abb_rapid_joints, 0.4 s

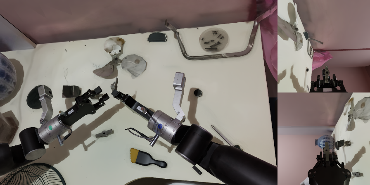R joints 27 41 -73 -101 129 -2 17, 376 73 150, 49 87 0, 0 0 -100, 11. L joints -15 66 65 -104 -134 5 -38, 375 130 147, 65 -76 0, 1 1 100, 43. Camera 156 -195 700, 36 32 -87, 13 -95 -29
T_ROB_R: MoveAbsJ [26.7,41.5,-72.5,-101.3,128.8,-2.3,17.1], vmax, fine, tool0;
T_ROB_R: g_MoveTo 11.2;
T_ROB_L: MoveAbsJ [-15.1,66.5,64.9,-104.0,-133.8,5.1,-37.7], vmax, fine, tool0;
T_ROB_L: g_MoveTo 43.4;

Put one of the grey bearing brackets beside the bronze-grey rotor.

T_ROB_R: g_MoveTo 0.0;
T_ROB_L: MoveAbsJ [-17.0,60.0,62.4,-102.0,-133.0,5.2,-31.5], vmax, fine, tool0;
T_ROB_L: g_MoveTo 39.4;
